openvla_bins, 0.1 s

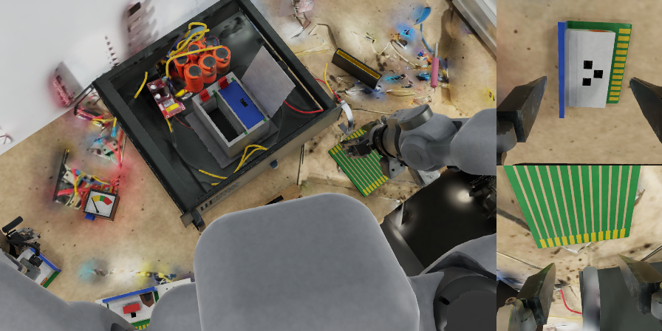R 224 -63 1316, -27 -8 96, -80 57 -17, 60. L -440 193 1215, 0 28 96, -60 77 -22, 73. Camera 1293, 0 -28 -96

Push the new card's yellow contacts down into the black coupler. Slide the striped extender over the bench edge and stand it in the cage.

127 127 129 128 128 128 174 127 127 128 128 128 129 213
